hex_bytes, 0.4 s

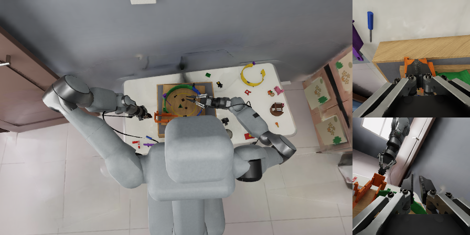R 62 1052 460, -99 -9 14, 17 -45 88, 14. L -164 1190 384, 48 88 2, -5 0 100, 0. Camera 1316, 0 95 31, 100 0 0

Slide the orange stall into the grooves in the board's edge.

800800800800800800DC28168018857FF7D77F3FFF
